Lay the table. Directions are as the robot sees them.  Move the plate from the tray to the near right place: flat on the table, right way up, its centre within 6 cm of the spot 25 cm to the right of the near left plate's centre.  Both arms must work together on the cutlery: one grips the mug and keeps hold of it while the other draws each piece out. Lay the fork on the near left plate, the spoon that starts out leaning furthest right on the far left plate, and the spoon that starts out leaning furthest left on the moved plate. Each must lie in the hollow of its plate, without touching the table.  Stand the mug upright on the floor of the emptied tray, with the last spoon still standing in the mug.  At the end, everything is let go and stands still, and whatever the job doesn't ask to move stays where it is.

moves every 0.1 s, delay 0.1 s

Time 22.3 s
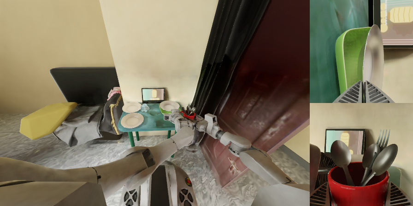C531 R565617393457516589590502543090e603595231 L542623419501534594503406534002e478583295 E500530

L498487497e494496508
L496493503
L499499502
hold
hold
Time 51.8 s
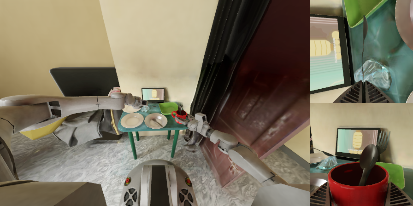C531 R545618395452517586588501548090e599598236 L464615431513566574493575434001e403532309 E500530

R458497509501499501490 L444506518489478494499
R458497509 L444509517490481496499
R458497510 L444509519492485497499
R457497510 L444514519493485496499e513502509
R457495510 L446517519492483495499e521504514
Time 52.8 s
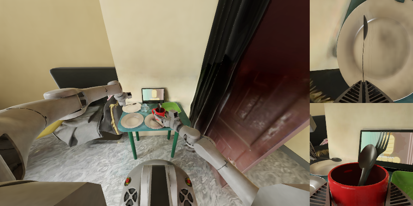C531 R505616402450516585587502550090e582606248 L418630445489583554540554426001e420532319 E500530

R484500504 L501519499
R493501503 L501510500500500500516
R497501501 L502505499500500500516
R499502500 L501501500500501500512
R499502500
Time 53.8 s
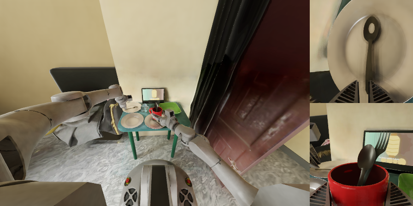C531 R500616403450516585587502550090e578606251 L419636445489584554540553425015e421535320 E500530

hold
hold
L501490493
L502479488
L510469481502498496500
L519464477504496492500
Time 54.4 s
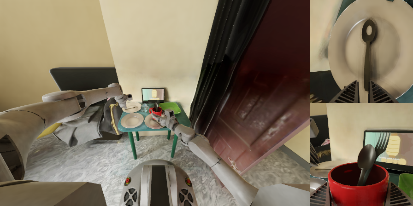C531 R500616403450516585587502550090e578606251 L421631442491584554540553425015e416534317 E500530

L531469474506495486505
L542477471508493480505
L545485467508493479506
L546491464506494480500
L547494464506494480506
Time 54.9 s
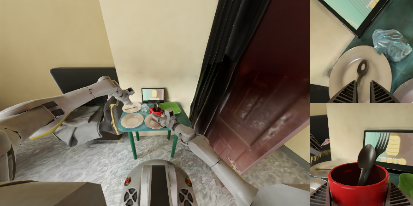C531 R500616403450516585587502550090e578606251 L446611429513572568566545440022e398542301 E500530

L550493465506494480500
L552497464505494480505
L555495465506494479500
L557494465507495478505e504544470
L559492465507495477500e507542471
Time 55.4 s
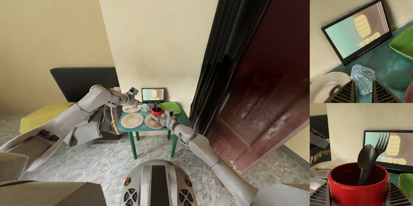C531 R500616403450516585587502550090e578606251 L472602414528553580586523454030e397565286 E500530

L553484469508494478505
L556483469508494477500
L554484474507495478505
L551487479507495479500
L533498496504497487500
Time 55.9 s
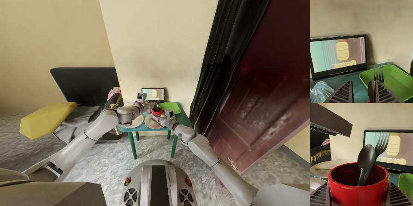C531 R500616403450516585587502550090e578606251 L499593402534527590594495466036e405583276 E500530

L518509511500499495500
L505506512
L502497505
L500497501
hold
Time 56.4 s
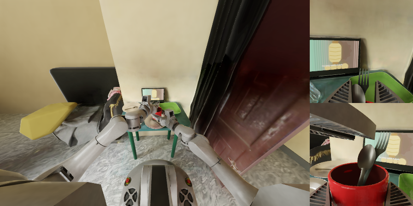C531 R500616403450516585587502550090e578606251 L503595405535526590594490467036e412589277 E500530

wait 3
L505501511502496503500
L510503522504491507500
L512501526503493505500
L511498526502496502500
L506500524501497501500
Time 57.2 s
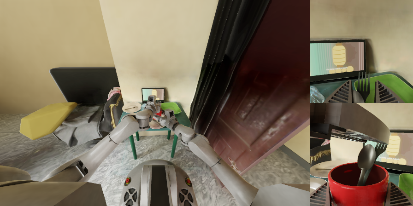C531 R500616403450516585587502550090e578606251 L507598413525525593597498474036e419590283 E500530

L506502521
L503500513500500500463
L502498504500500500463
L501499501500500500481e503503498
L500500500500500500481
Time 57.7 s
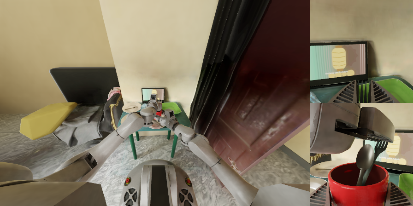C531 R500616403450516585587502550090e578606251 L508597420523524594597499476020e424589288 E500530

L500502499500500500481
L500502499
hold
hold
hold
L501494505
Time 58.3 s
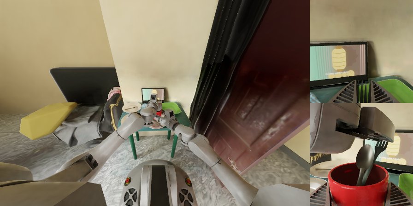C531 R500616403450516585587502550090e578606251 L508598419523524594597499476020e425589288 E500530

L502487510
L502479516
L503475519
L504468523
L504464526
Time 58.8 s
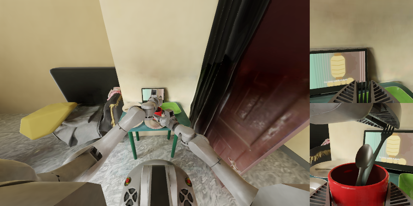C531 R500616403450516585587502550090e578606251 L510589427524525594597499476020e428585295 E500530

L504461528
L505461528
L505460527
L506460527
L505468521
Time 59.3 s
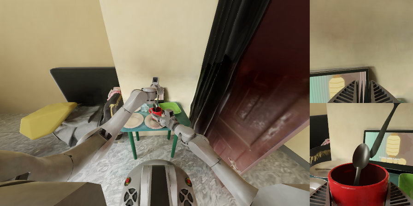C531 R500616403450516585587502550090e578606251 L512571441523525594597499476019e433576307 E500530

L504475516
L503486508
L502494502
L501499500
hold
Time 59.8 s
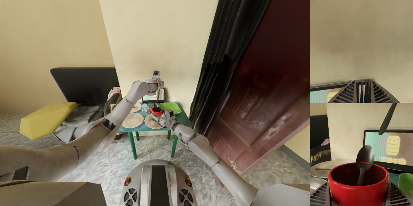C531 R500616403450516585587502550090e578606251 L513565445523524594597499476019e434569311 E500530

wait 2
L492502495496503502490
L483505490492506503490
L467512483487509506490
L458522477483512508490
R508500509500502500490 L453531476483512510490
R515500518500504500490 L453538478483512510490
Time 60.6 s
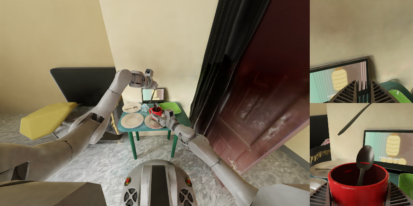C531 R500616403451516585587502550090e578606252 L501573436535546582592499461019e423562311 E500530

R525498531501507500490 L453543480483511509490e456451495
R530496538501509500490 L453545482484510508490e460446494
R533494542501510500490 L448541488486507508490
R534494543501510500490 L452540489488507507490
R534495543501511500490 L458542486488508506490
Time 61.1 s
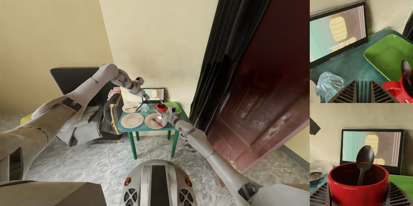C531 R514617422464517592593501536090e573605261 L480601422542575552580496441019e408540311 E500530

R534493543501511501490 L459542487488508506490e499461505
R533493543501510501490 L461540488488508506490e508464510
R534494543501510500490 L459533494489508506490
R528502536501508500490 L469533494490508505490
R523509530501505500490 L477532494491507504490
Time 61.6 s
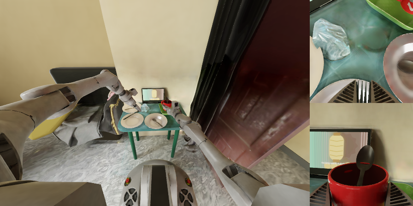C531 R530618442480517597598501520090e567602274 L460626413539589524571488430019e411528315 E500530

R517517521 L488530498495504502490
R513521516 L497528502
R508519510 L500524499
R504513506 L498520498
R500509503 L499511500
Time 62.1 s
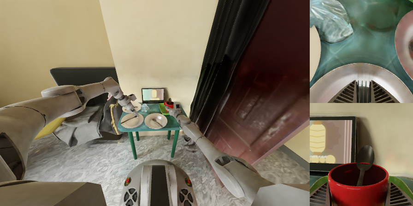C531 R536628449482517597598501518090e564599281 L458638413539590519568486428019e419530319 E500530

R500509501 L499505499
R499504501501500500523 L498502500500500501514
R499502500500500500523 L498502500500500501514
R499502499499500500521 L498502500500500501513
L498502499
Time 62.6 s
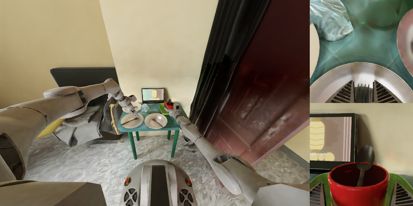C531 R536630450482516597598501518109e563599282 L458639413539590519568486428030e420530319 E500530

L498502499
R501502499 L498502499
R501502499 L498502500
R501502499 L498502500
R501502499 L498501499
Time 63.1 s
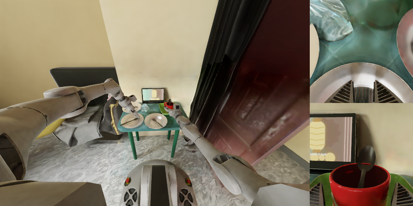C531 R536630450482516597598501518111e563599282 L458639413538590519568486428032e420530319 E500530

R501502499 L498501499
L498501499
L498501500
L498502500
L498502500
L498501500
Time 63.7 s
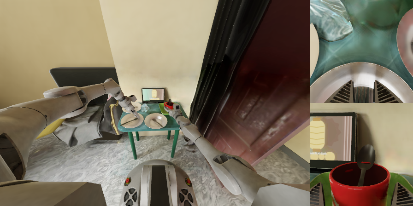C531 R536630450482516597598501518111e563599282 L458639413538590519568486428032e420530319 E500530

L498501500
L498501499
L498502499
L498502500
L498501500
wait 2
